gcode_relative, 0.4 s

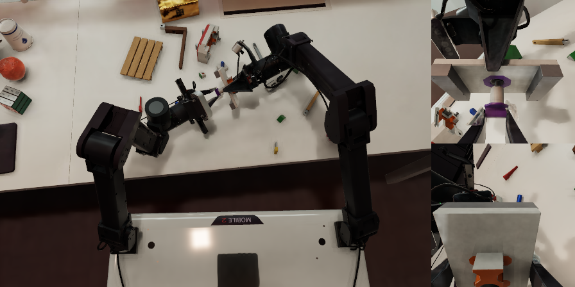R 411 8 108, -24 89 -38, 64 -14 -75, 68. L 396 53 92, 54 -84 -7, -73 -42 -54, 21. Camera -36 55 902, 33 0 -95, -3 -100 -1

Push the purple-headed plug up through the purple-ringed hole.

T1 G91 G1 X0.0 Y0.0 Z0.0 A0.0 B0.0 C0.0 S27.5
T2 G91 G1 X0.9 Y-5.6 Z2.5 A0.0 B0.0 C0.0 S0.0
